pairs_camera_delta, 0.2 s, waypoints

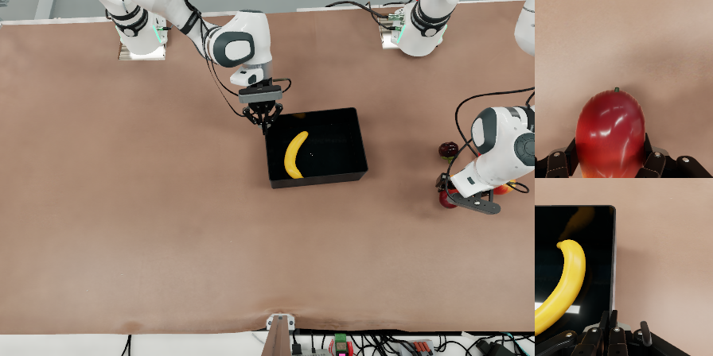R -8 -155 1041, 10 82 56, -99 11 1, 6. L 582 44 1009, 6 31 95, -95 -29 15, 62. Camera 1028, -5 -32 -95

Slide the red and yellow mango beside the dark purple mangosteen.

R: position x=+0 y=+1 z=+0 rotation rx=-0.2 ry=+0.1 rz=+0.3 grip=-6 | L: position x=+9 y=-24 z=-7 rotation rx=-0.1 ry=+0.1 rz=+1.6 grip=-40
